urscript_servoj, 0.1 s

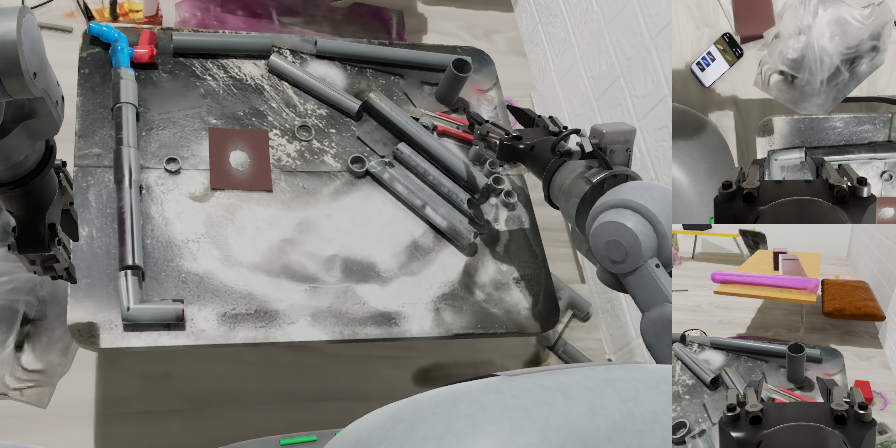R joints -61 52 16 117 50 -41 25, 551 -227 109, 85 13 -51, 15 -99 0, 60. L joints -88 -39 145 -118 128 -17 -38, 342 267 126, 0 -20 -98, 100 0 0, 44. Camera -6 209 841, 46 -25 -85, -12 -97 22
servoj([-1.0572, 0.9068, 0.2743, 2.0492, 0.8654, -0.7182, 0.4389]) # right
rq_move(97) # right
servoj([-1.5419, -0.6769, 2.5238, -2.0627, 2.2261, -0.2923, -0.6701]) # left
rq_move(139) # left

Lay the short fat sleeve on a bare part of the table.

servoj([-0.9054, 0.9381, 0.1539, 1.9639, 0.9269, -0.7199, 0.5412]) # right
rq_move(96) # right
rq_move(136) # left
